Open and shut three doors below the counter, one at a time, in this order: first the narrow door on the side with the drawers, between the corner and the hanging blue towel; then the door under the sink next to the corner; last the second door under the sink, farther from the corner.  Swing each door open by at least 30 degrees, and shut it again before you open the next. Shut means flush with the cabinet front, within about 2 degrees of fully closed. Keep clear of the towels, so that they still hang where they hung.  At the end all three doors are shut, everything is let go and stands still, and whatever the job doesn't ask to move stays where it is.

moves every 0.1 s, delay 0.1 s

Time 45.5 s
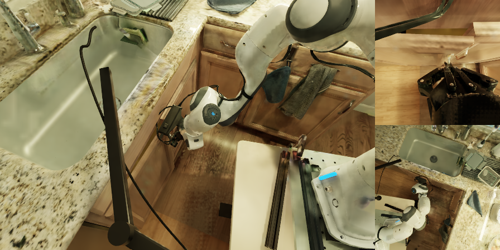C557 R479705363456587521540498592008e576564364

R482500510500499507492
R483500510500499507492
R483500509500499507492
R484500509500499507492
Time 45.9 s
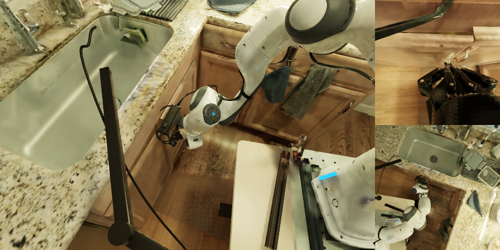C557 R477705364453586521538498592008e577566364

R485500509500499507492
R486500508500500506492
R488500507499500505492
R489500507499500505492
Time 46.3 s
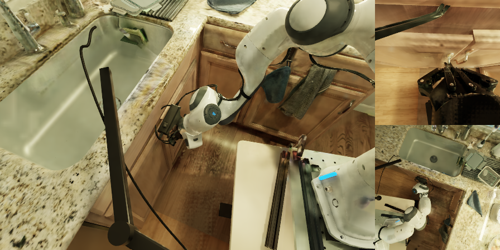C557 R476705365451585521537498593008e578568364

R489500506499500504492
R489500506499500504492
R491500506499501504492
R493500504499501503492
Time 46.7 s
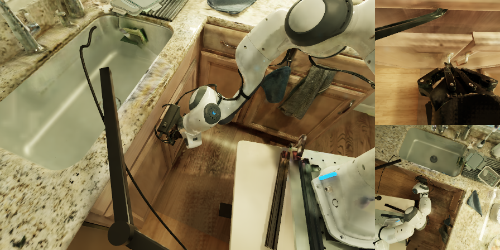C557 R474705365450584521536499593008e578569364

R496500503
R498500502
R499500502
R499500502
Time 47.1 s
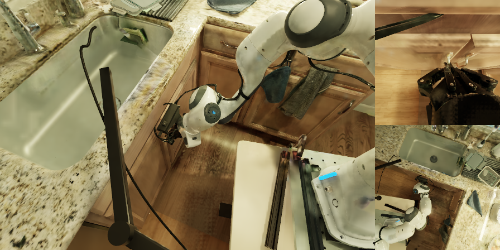C557 R473705366448583520537501593008e578570365

R499500502
R497500498501501500530
R495500493501500500530
R496500494501500500530
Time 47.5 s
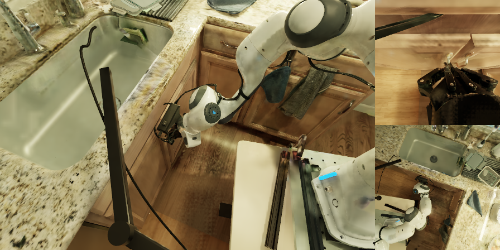C557 R473705366448583520537501593013e578570365

R498502490501499499520
R501504489500499499511
R502505488
R507502486
